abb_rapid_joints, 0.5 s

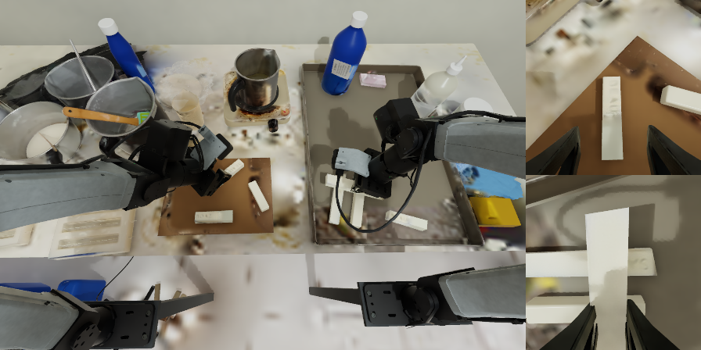R joints 9 93 46 -38 -10 -64, 263 -253 59, 7 18 -98, 94 -33 0, 25. L joints -27 100 41 7 13 16, 322 87 67, 41 -49 -76, -76 -65 1, 56. Camera 53 -4 599, 42 -3 -91, -6 -100 0
T_ROB_R: MoveAbsJ [8.8,93.2,46.4,-38.0,-9.8,-63.8], vmax, fine, tool0;
T_ROB_R: g_MoveTo 25.1;
T_ROB_L: MoveAbsJ [-26.6,100.3,41.1,7.3,13.1,15.5], vmax, fine, tool0;
T_ROB_L: g_MoveTo 56.2;

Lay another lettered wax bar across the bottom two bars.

T_ROB_R: MoveAbsJ [9.1,96.5,44.7,-32.9,-9.3,-64.0], vmax, fine, tool0;
T_ROB_R: g_MoveTo 0.0;
T_ROB_L: MoveAbsJ [-27.5,112.4,42.6,17.9,12.3,14.7], vmax, fine, tool0;
T_ROB_L: g_MoveTo 56.4;
